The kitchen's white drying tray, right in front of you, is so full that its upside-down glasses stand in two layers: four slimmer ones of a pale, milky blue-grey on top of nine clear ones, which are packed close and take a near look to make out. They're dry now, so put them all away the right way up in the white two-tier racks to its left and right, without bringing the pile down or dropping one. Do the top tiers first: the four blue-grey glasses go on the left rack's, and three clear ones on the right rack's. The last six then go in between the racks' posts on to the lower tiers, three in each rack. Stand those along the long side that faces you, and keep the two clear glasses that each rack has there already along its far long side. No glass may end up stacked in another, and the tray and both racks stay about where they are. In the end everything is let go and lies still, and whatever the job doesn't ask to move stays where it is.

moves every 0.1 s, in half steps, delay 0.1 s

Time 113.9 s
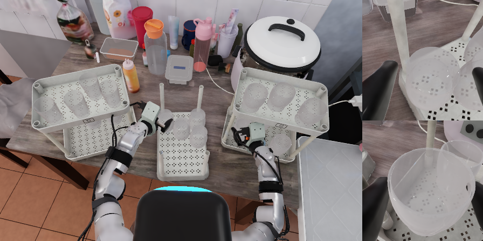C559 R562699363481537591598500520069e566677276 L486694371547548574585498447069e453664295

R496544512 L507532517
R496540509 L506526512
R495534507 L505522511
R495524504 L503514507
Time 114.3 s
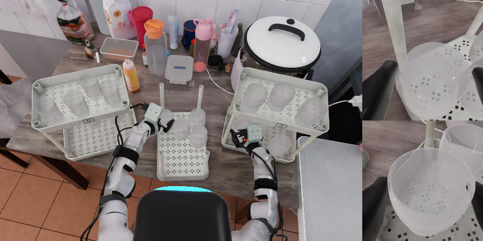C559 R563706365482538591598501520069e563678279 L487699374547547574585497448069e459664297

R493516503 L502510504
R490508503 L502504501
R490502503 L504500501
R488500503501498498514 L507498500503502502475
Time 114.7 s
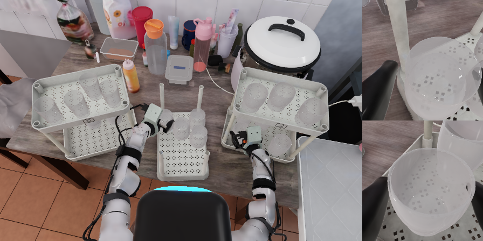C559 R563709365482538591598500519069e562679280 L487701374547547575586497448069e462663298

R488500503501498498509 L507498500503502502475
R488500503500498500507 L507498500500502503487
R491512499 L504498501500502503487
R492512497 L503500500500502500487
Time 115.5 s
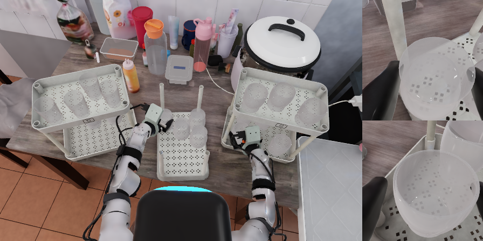C559 R562709363482538590598499520077e562679278 L488701374547548574585498447059e462663298

R500468466 L502456501502500497490
R501466464 L505446503503500490490
R504466463 L509446501502502484490
R500462468506500509500 L506446502504500481490
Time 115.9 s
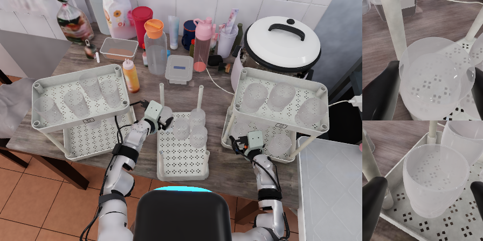C559 R563705357481539590598498521077e567680271 L488695374548548574585498447059e458662297

R498460472508500513500 L505442503505500479490
R489454477513500524500 L508440503506500477490
R481448482516500529500 L505442503505500479490
R469438488522500538500 L507440505506500477490
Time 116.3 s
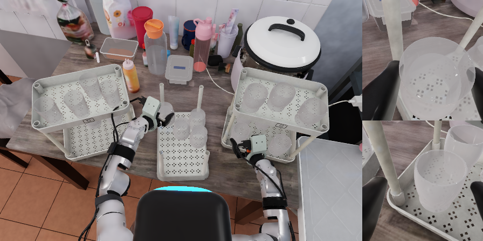C559 R561699352477533592597506522077e569681265 L488688374552542574584491446059e455662297

R461432489523500543500 L505442503506500477490
R458426490525500547500 L508434503507500476490
R458424490525500547500 L508428503509502474490
R458424490523500546500 L510422500507502466490
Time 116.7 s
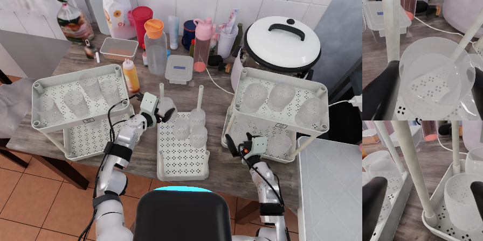C559 R553689350470515594593527525077e567684262 L489680374556535575583484446059e454661297

R459424488522498548500 L513414499508502461490
R460426484519498546500 L521404495509504453490
R463428483519498546500 L521404491507504446490
R464430482516496543500 L529408484504508436490
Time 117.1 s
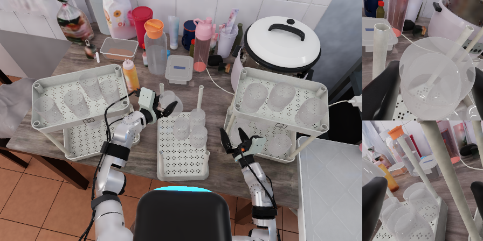C559 R544676349468494594582549531077e562689261 L492669374563521575577468445059e453661296

R467434484514496542500 L539414476500512431490
R468430482513492544500 L538424471497514429490
R467428481513490544500 L535428468497516429490
R465426480512488545500e460516515 L526426467495516428490
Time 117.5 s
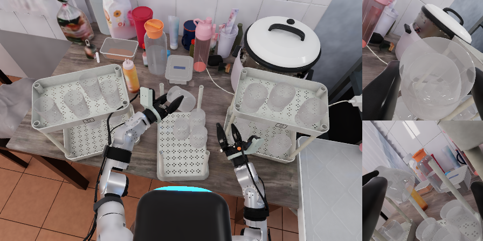C559 R538664347468477592566565539077e556692262 L500658369571498571557442442059e454664295

R463426479511488547500e454514519 L520424468495516428490
R464426482509486546500 L510416468498516427490
R463428483509484546500 L507414470497516429490
R461434492509484543500 L503414472497516432490
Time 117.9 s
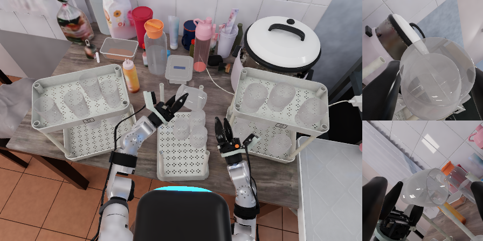C559 R532650344471462588543577548077e549694267 L505649364572474565524422442059e459669294

R462442498507484539500 L500418473498516434490
R465458507505488528500 L502434477500512446490e542516493
R469470512504490522500 L506448482500508456490e543514491
R479490512499494512500 L501468488501502474490
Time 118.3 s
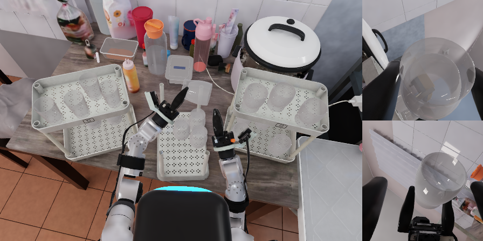C559 R526639344474450583521581555077e542693272 L508637360563452560490418444059e464672293

R489502509497496505500 L493484495503500490490
R490506503 L492488497503498495490
R492504501 L496492495
R493504500 L496492495
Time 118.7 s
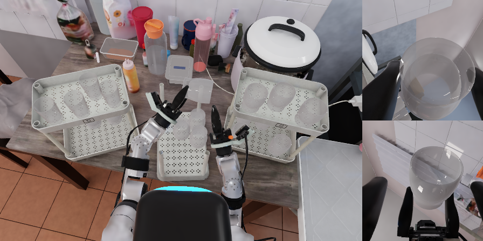C559 R525638345475450583518582555077e540693274 L508635360560448560485418444059e467673292

R493504500 L499492494
R494504498 L498492496
R496502499 L500494497
L500496497
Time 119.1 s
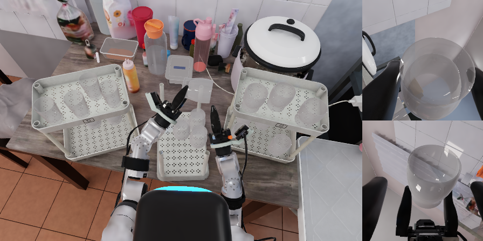C559 R524638345475450583518582555077e540693274 L508635359560447560484419444059e468673292

hold
hold
hold
hold
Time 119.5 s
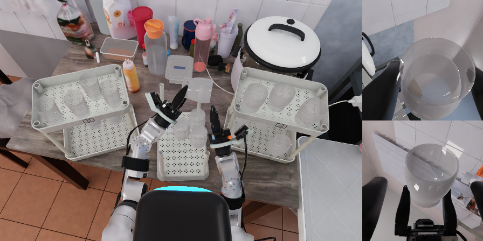C559 R524638345474450583517582555077e540692275 L507634359559446560484419443059e468673292

R495492524500496500500
R489480546502490501500
R481476558500490500500
R480482555498494499500
R485488541
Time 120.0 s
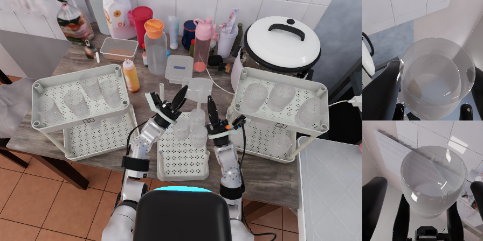C559 R522634352471449581514582556077e540689281 L507634359559446560484419443059e468673292

R487492528
R493494517
R495492511
R497492505503500500478
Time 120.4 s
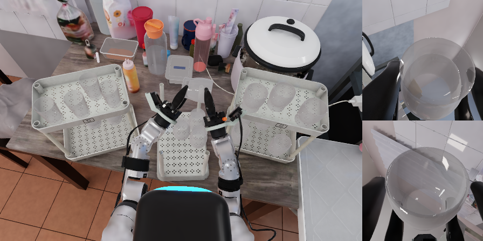C559 R519634357470451582513583555077e539686284 L507634359559446560484419443059e468673292

R499492502503500500478
R499494502501502498487
R499494502501502498487
R500494500501502498487
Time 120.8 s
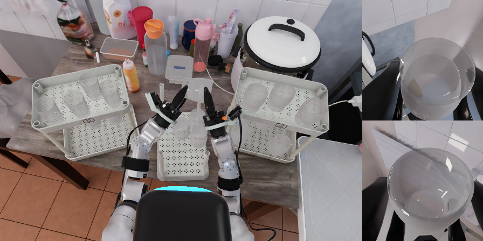C559 R519633357470450581513582556069e539685285 L507634359559446560484419444059e468673292

R502496501 L501500498502502501514
L503500500502502501514
L503500500499502502510
R500494497 L502504504
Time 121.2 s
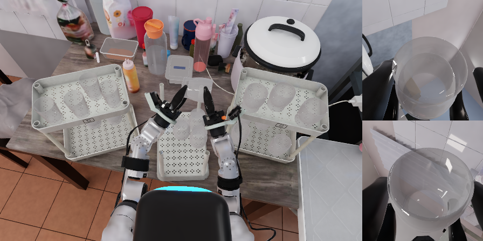C559 R519633358470451582514583555069e539685285 L507634359559445559483420443071e467673292

R500494497 L500504503
R500494497
R523494492 L492508497
R545494485 L486514492
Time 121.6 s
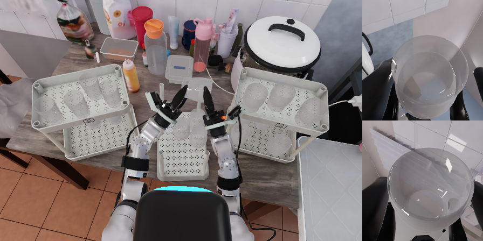C559 R519633358470451582515582555069e540685285 L508634359560446559483419443071e467673292

R554500480500500497490 L476518485
R548508480495502494490 L470522483
R536530477490504483490 L474518484
R531546473487508476490e522518466 L480514486
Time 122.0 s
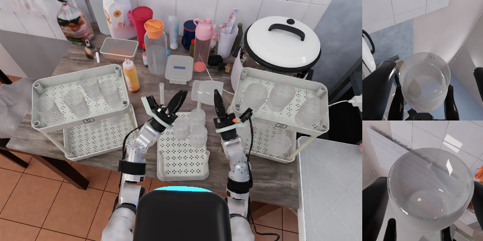C559 R528635355469454583520583553069e545686282 L504637356560446559483419443071e465676290

R529566469484512467490e523524455 L487510493
R532574466483514461490 L491508499
R533582467483518456490 L494506501
R533582467483518456490 L496506502
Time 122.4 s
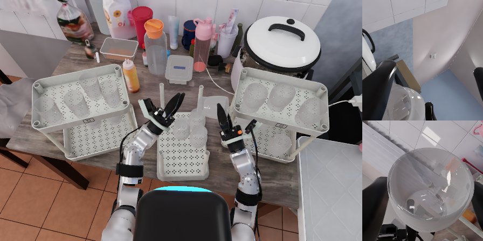C559 R533647350467471590540581542069e550690275 L502637355560446558483420443071e464678288

R539578469481520457490 L496506502
R547576472480520456490 L495508504
R558572477480522456490 L496506502
R566570480478524455490 L499504502
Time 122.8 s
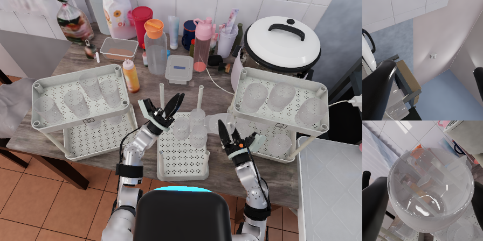C559 R539663345471492595565571526069e557691265 L502638355560446559483419443071e464678288

R575566487477528457490
R582562492477528457490
R588560497476528458490
R593560500473530459490
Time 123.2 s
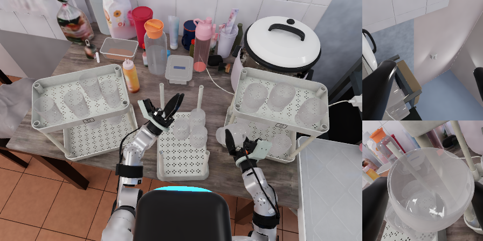C559 R549674343484512598585553508069e562689259 L502638355560446559483419444071e464678288

R596562507472532460490
R596560510472530460490
R591558513472528460490
R589554517473528461490
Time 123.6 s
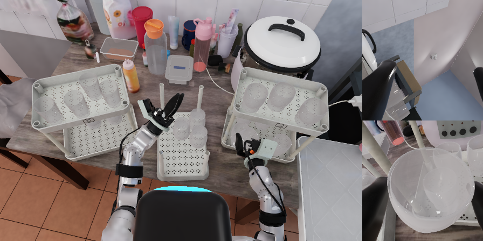C559 R563685345503530595595530488069e566686260 L502638355560446559483419444071e464678288

R582552519476526465490
R580550523477524467490
R567544523483520473490
R556536525486516478490
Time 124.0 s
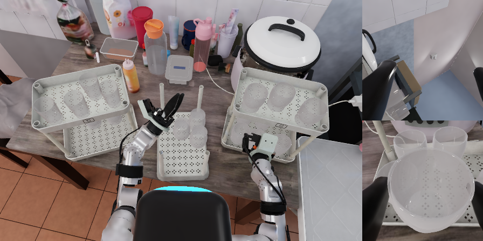C559 R574694349520541589596508474069e567683265 L502638355560446559483419444071e464678288

R541518515492512487490
R528506505497508493490
R521498498502506497490
R518492498504506498490
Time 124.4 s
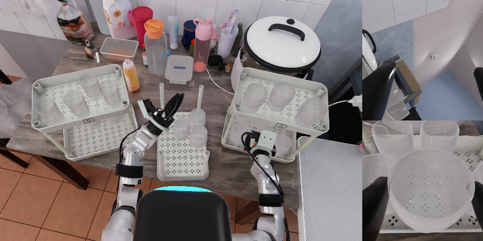C559 R577699352526545586596500471069e567682268 L502638355560446559483419444071e464678288

R518490498504506498490
R518492496501506498490
R518492496503506500490
R512494497
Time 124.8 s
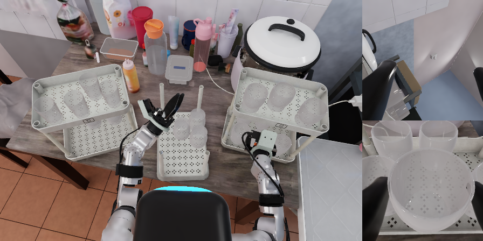C559 R578698352527544586595500470069e567682268 L502638355560446559483419444071e464678288

R507496497
R503498500
hold
hold
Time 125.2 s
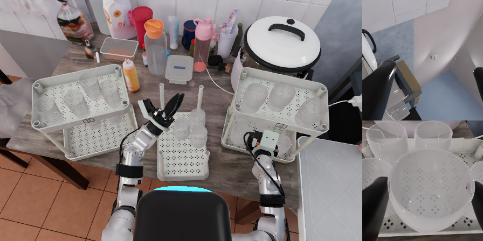C559 R580698352528543586595500469069e567682268 L502638355560446559483419444071e464678288

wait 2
R503504507
R505508513
R507520517
R504528515501500498490
R501538513
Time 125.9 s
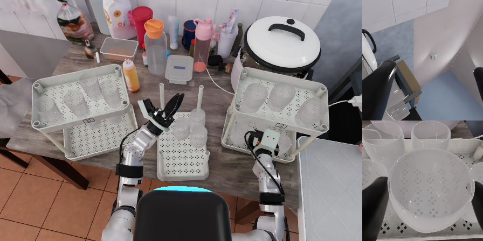C559 R581700353529543585595500468069e567682269 L502638355560446559483419444071e464678288

R500542510
R500540507
R498534506
R497524505
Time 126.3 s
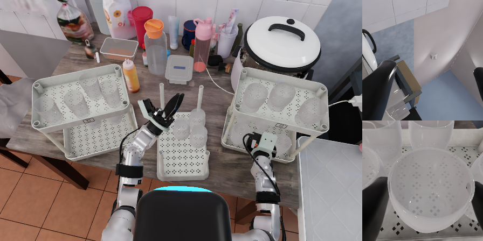C559 R582707354529543585595500467069e565683270 L502638355560446559483419444071e464678288

R495518504
R495508504
R492506504
R492504504498498499514
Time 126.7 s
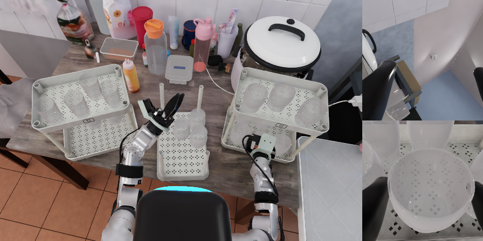C559 R582709354530542586594500467069e564684270 L502638355560446559483419444071e464678288

R493506503498498499509
R492506501497498500507
R491510499
R493510500
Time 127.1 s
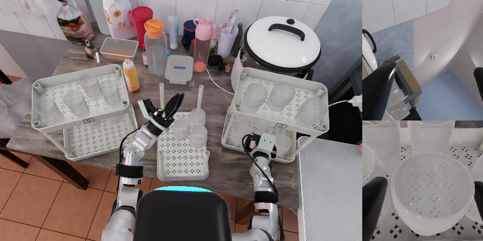C559 R582708355530541586595500468076e564684270 L502638355560446559483419444071e464678288

R494506501
R492492487
R487478473
R481464464
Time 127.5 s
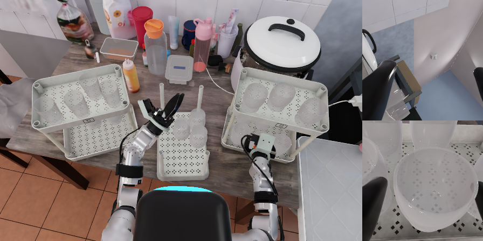C559 R581709354529543585595498468077e564684269 L502638355560446559483419444071e464678288

R483458466
R482460467502496501500
R483462468
R472468477500486500500
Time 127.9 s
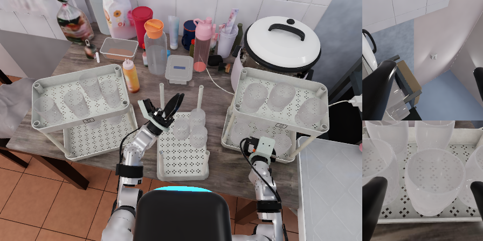C559 R578702348528543586595499470077e567684264 L502638355560446559483419444071e464678288

R462474488498480499500
R443480501494468498495
R424486510491458499495
R407490513488450499500
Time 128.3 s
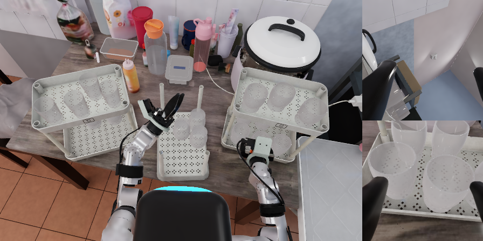C559 R570697347517543589598497483074e569682263 L502638355560446559483419444071e464678288

R401494511486446502500
R400494502485444504500
R402492496485446504500
R409488489484450501500
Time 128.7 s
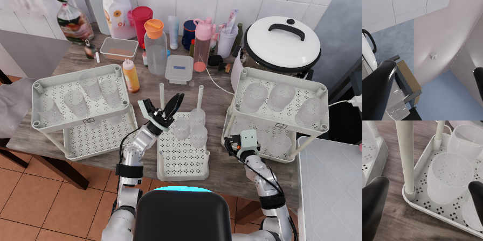C559 R553694349487549586599497517073e570677269 L502638355560446559483419444071e464678288

R415484488486454502500
R425482491487460501500
R431482493490464500500
R441486497494468498500
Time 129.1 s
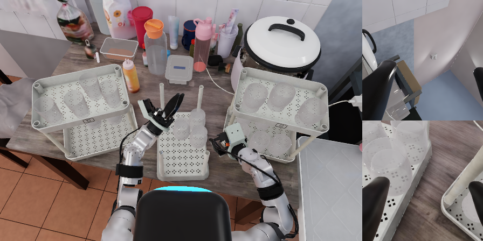C559 R537689349463553576590499544073e570672275 L502638355560446559483419444071e464678288

R444490499494472498500
R455498505496478499500
R465504507496482499500
R479512512498488499500
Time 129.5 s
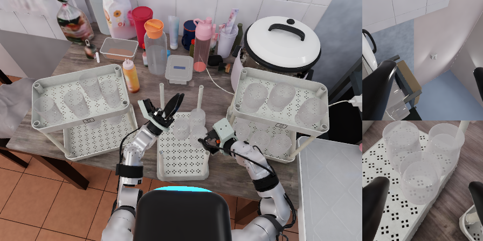C559 R526687348451556567580500560073e568669281 L502638355560446559483419444071e464678288

R482512514500492500500
R492508511
R499500509
R503496507
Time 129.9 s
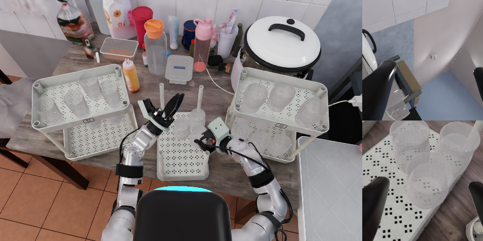C559 R523690349448557563577500564073e566669283 L502638355560446559483419444071e464678288

R501494506
R501492506
R501494506
R502494504
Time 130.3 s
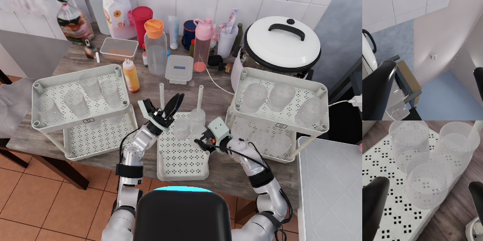C559 R523690350448557563577500564073e566669283 L502638355560446559483419444071e464678288

R500494503
R499496502
R500498500
hold
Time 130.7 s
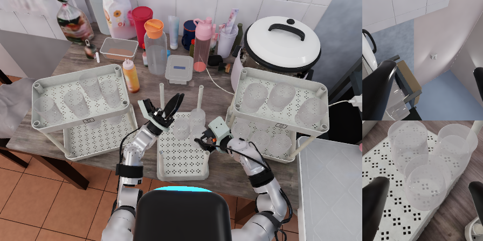C559 R523689350447556564577500563073e566669284 L502638355560446559483419444071e464678288

hold
R490516510500502497500
R482534522
R480546528501502496500
R486550527502502494500
R488540521
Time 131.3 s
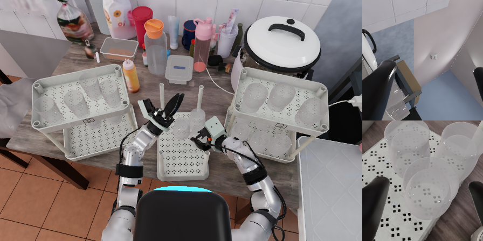C559 R520694353448556564578500563073e563671285 L502638355560446559483419444071e464678288

R490532517
R495520511
R495514507
R496508502
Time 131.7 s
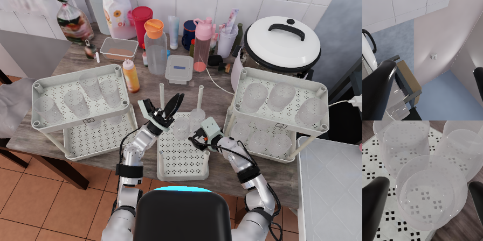C559 R519699356450557565578498562073e560672287 L502638355560446559483419444071e464678288

R494504501
R497502500498498499471
R497502500498498499471
R497504498498498499484
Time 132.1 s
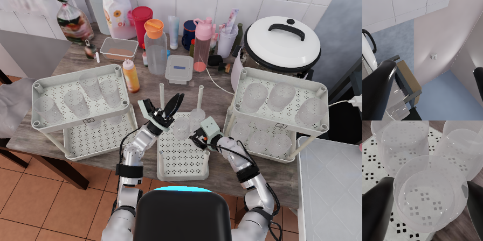C559 R519700357450557565578498562060e560672287 L502638355560446559483419444071e464678288

R497504498500500500486
R497504498500500500486
R497502498500498500486
R498484496 L492502497503498500506
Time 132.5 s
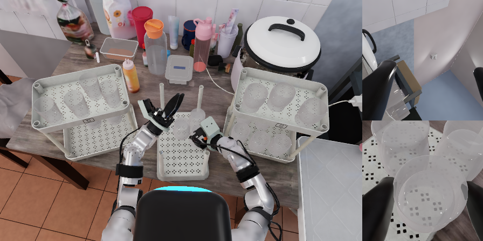C559 R518700357450557565578498562059e559672287 L502638355560446559483419444071e464678288

R500464497499500502490 L485506494503498500506
R500450497501500508490 L478504487504496501500
R499436502504500518490 L473500483506494502500
R500432503508500523490 L470496476509494501500
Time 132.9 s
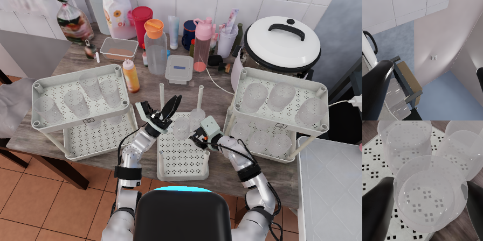C559 R518697355449558564578500563059e560671287 L500640354559446560484420442077e463679286

R502432501507502525490 L467494474512492501500
R500430497509500529490 L466492468513492499500
R501434496508500533490 L463490466514490498500
R502430494509502536490 L462490468513490495500
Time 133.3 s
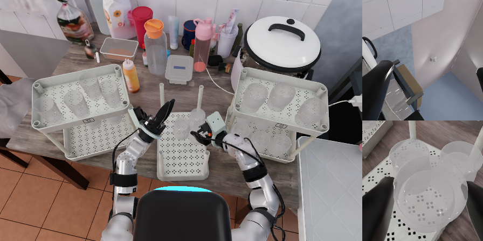C559 R519688355443549565578508562059e562670286 L494640349556442559487423438077e461683282

R498422496511502540490 L459492468514492490500
R493408495514502549490 L460494474510492490500
R492398497515502555490 L459496478507492490500
R481388499516502563490 L460492481504492491500
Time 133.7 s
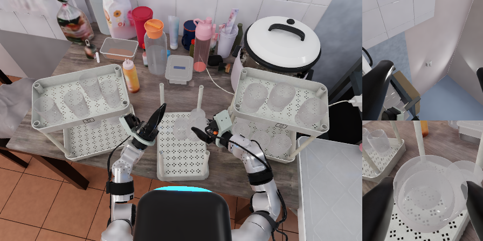C559 R518678354434533568575524562059e563672284 L488639344551437558487427432077e459686278

R472386502517502566490 L460492484502490494500
R463386503516504568490 L461492489501490496500
R462388505512504565490 L463494493501490498500
R460390501508502567490 L471494496500492500500e504502498
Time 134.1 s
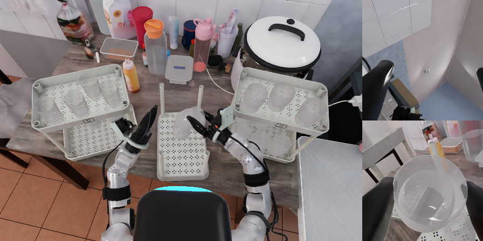C559 R512661354429502570563546563059e558677285 L482638342545434560489429431077e459687275

R461392499506500568490e430522519 L477496498498494499500e507502500
R464388489503496571490e426518518 L484496501497494500500
R471388482500494569490 L489494505
R477396477497492566490 L497492505
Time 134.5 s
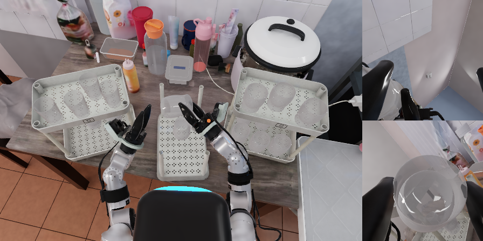C559 R504645355434474571540567562059e546681287 L478637342542434563491428431077e459687275

R475402473498490565490 L501492506499498502500
R475426477499492553490 L504492508
R473444479501494543490 L507492510
R480466486503496524490 L505494506
